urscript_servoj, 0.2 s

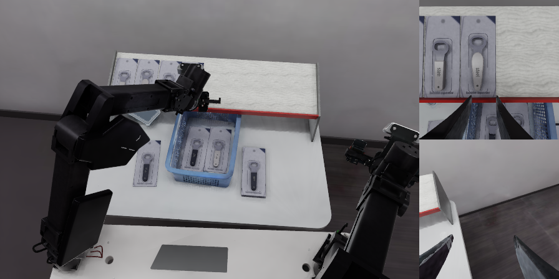R joints -32 46 23 -8 -8 -4, 258 -443 205, 78 -35 -52, -41 -91 -1, 88. L joints -35 119 86 -19 -22 -26, 462 45 132, 64 -4 -76, -4 -100 1, 35. Camera -215 -36 943, 55 2 -83, 5 -100 1
servoj([-0.5608, 0.7964, 0.4054, -0.1372, -0.1383, -0.0617]) # right
rq_move(0) # right
servoj([-0.6118, 2.0845, 1.5006, -0.3277, -0.3826, -0.4567]) # left
rq_move(155) # left

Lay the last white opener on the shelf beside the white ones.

servoj([-0.7119, 2.0399, 1.3933, -0.3880, -0.3848, -0.5535]) # left
rq_move(151) # left
